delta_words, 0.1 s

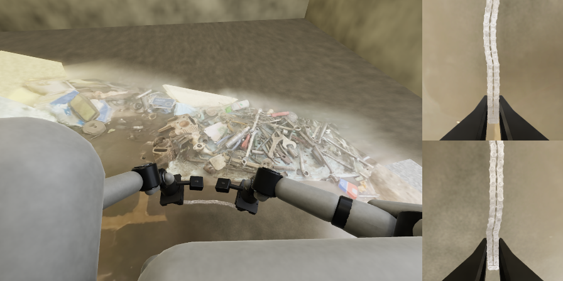R 97 676 344, -20 98 5, 29 1 96, 11. L -115 675 366, 24 97 1, 7 0 -100, 11. Base. Camera 765, -1 71 70, 100 1 0

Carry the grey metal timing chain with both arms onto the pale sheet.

R right 0 tipaway 0 close 11 L down 2 near 1 tipaway 0 close 11
